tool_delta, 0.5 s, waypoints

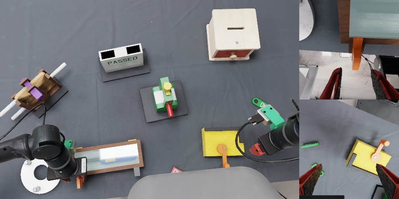R 333 734 38, 1 100 -8, -90 -3 -43, 98. L -226 823 -65, 7 90 -42, 99 0 16, 36. Camera 921, 0 98 22, 100 0 0

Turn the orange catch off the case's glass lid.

R502500501 L499501504500500501495
